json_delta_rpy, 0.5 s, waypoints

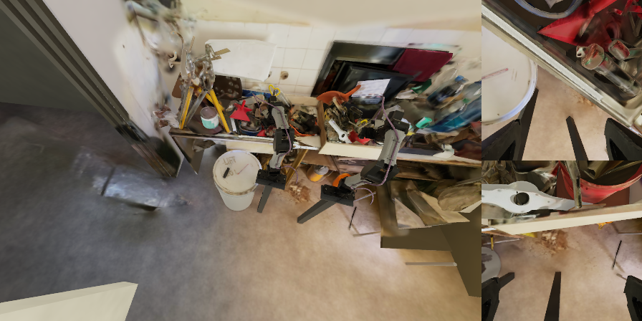R 277 -275 306, 46 0 -89, 0 -100 0, 90. L 301 330 209, 24 8 -97, 70 -71 11, 62. Camera -561 309 1149, 49 13 -86, 26 -97 0

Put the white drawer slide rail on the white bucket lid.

{"left": {"position": {"x": 10.0, "y": 29.1, "z": -53.0}, "rotation": {"roll": -4.6, "pitch": 7.3, "yaw": 24.9}, "grip": 0.56}}
